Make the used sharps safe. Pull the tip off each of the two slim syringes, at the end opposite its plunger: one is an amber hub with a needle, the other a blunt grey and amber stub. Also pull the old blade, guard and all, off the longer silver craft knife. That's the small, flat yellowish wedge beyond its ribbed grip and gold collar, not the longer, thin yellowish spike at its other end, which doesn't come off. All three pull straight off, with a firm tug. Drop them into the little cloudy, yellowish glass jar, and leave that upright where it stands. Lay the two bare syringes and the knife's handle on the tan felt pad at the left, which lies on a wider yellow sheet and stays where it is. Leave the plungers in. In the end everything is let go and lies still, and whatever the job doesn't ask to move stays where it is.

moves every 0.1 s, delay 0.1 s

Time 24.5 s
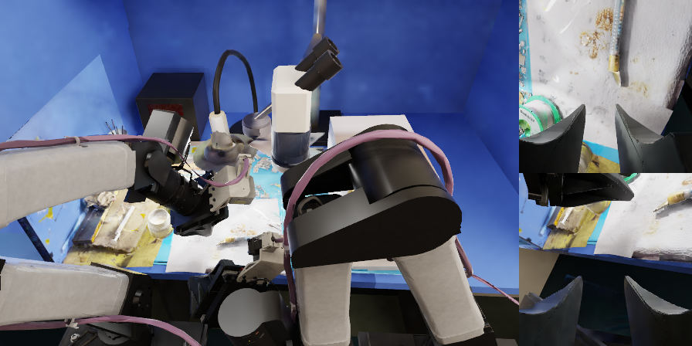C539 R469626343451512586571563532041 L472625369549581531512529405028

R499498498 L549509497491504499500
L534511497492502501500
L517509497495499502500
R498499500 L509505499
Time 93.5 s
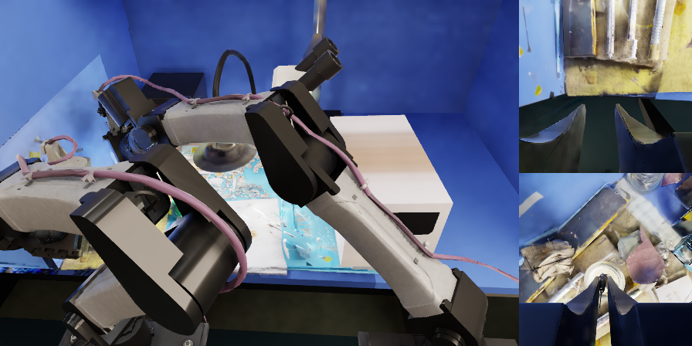C539 R421620403441564549570512570008 L412620356491571570599516497028

L498496501
L499498501
hold
hold
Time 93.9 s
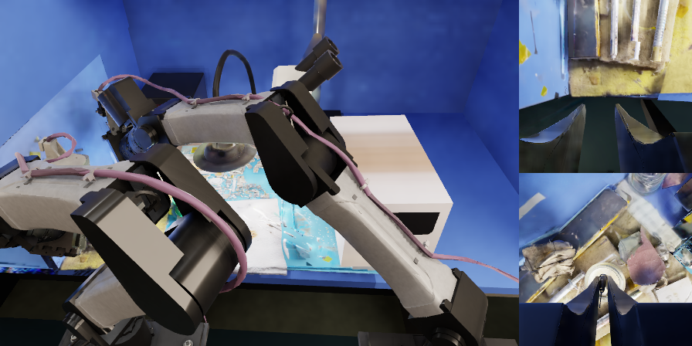C539 R421620403440563549570511571008 L412618356490570570599517497028

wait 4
R500501499500500500514
R500501499500500500509
R501501499499500499506
R501502499
hold
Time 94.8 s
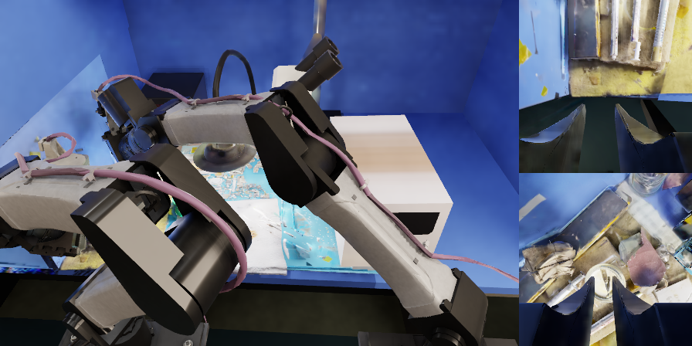C539 R421620403440563549570511571016 L412618356490570570599517497028

hold
R499496501
R499491501501500501500
R499489501
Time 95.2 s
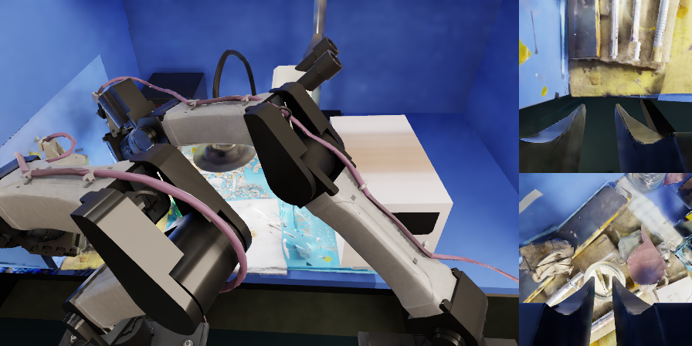C539 R421620403440564549570511571016 L412618356490570570599516497028

R500483500501500502500
R500476501502500504500
R501472500502500504500
R502466498503500504500
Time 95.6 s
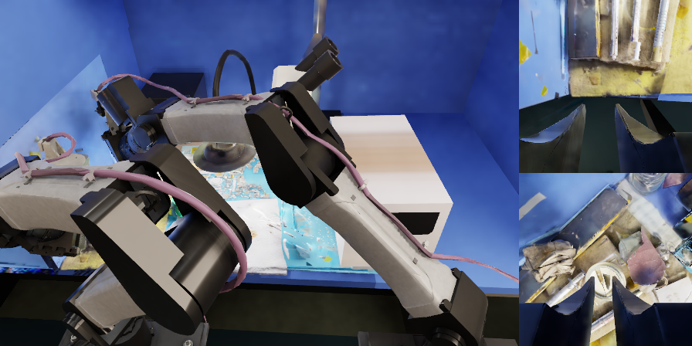C539 R421619403440564549570511571016 L412618356490570570599516497028

R513460488502500504500
R524454478502500503500
R533451472502501503500
R535453471502501502500
R529464475501501501524
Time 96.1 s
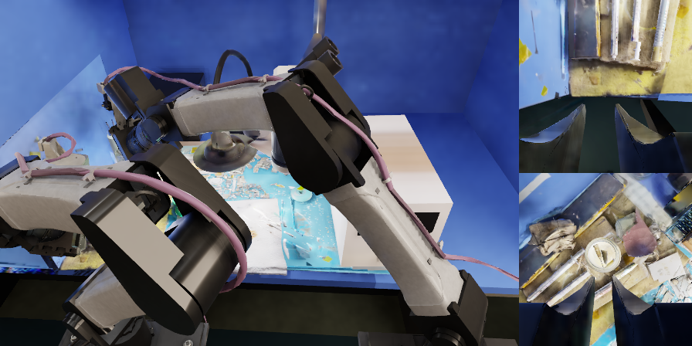C539 R429612398441565548570511571016 L412618356490570570599516497028

R521474479501501501524
R513484486501501501514
R508488490
R505487493
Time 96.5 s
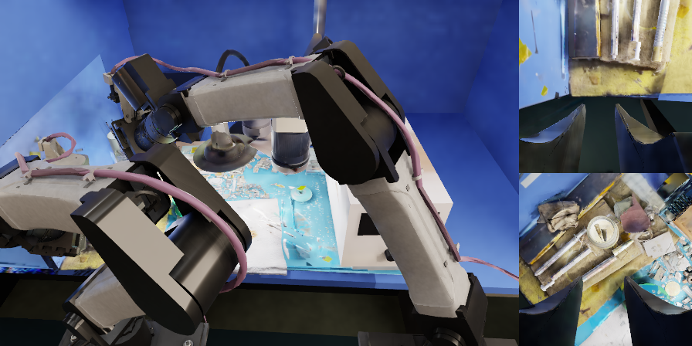C539 R435608393441565548569511571040 L412618356490571570599517497028

R504485494
R504485494
R504484494
R502484496502501502500
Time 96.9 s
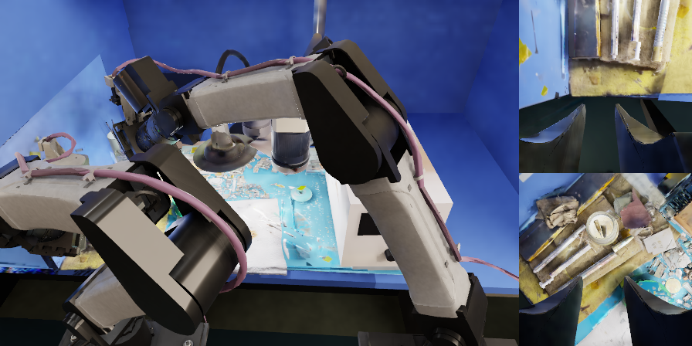C539 R435608392441565547569511571040 L412618356490571570599517497028

R501488498
R501496500
R502502500
R501504500
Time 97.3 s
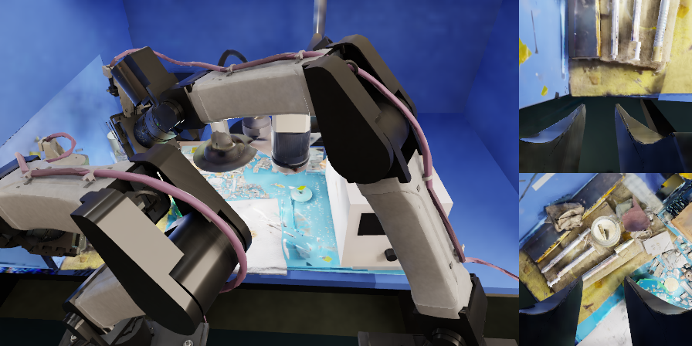C539 R435603392440563549570511571040 L412618356490571570599517497028

R501503500
hold
hold
hold
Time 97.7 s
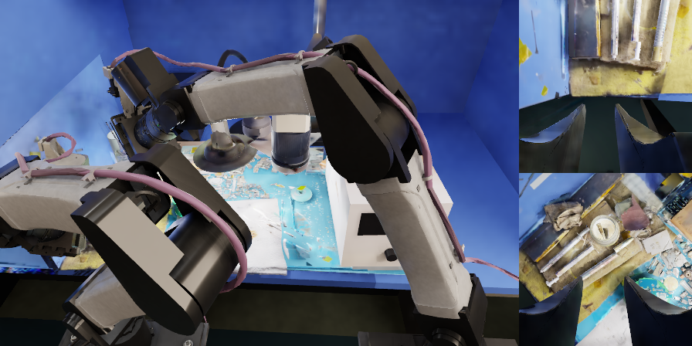C539 R436604392440563549570511571040 L412618356490570570599517497028

hold
hold
hold
hold
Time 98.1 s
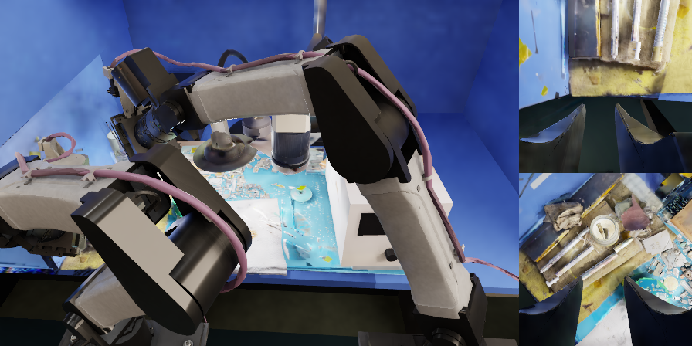C539 R436604392440563549570511571040 L412618356490570570599517497028

hold
hold
hold
hold
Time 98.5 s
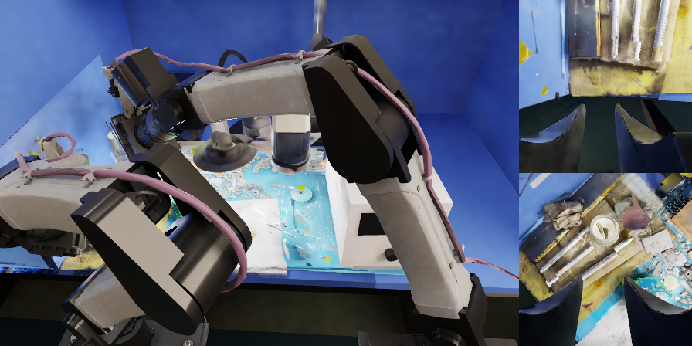C539 R436604392440563549570511571040 L412618356490570570599517497028

hold
hold
hold
hold
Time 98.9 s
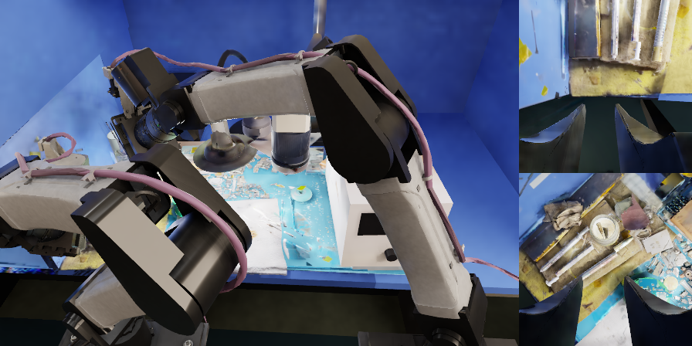C539 R436604392440563549570511571040 L412618356490570570599517497028

done
